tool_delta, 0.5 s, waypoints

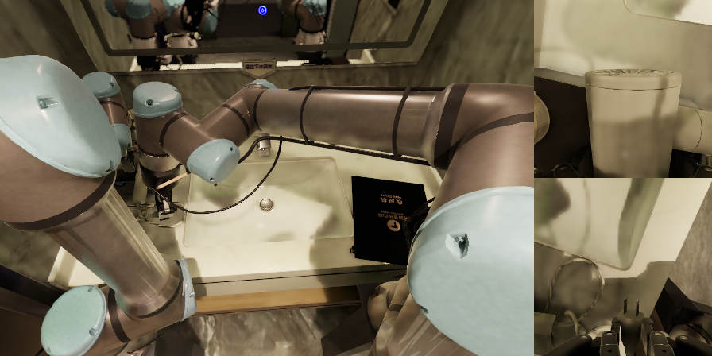R -244 579 332, -23 97 -12, 39 -2 -92, 26. L -425 679 576, -16 98 11, 26 15 -95, 87. Camera 777, 1 80 60, 100 -1 0

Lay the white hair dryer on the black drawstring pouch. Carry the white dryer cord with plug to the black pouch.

R500500500500500500474 L499500501500501500439
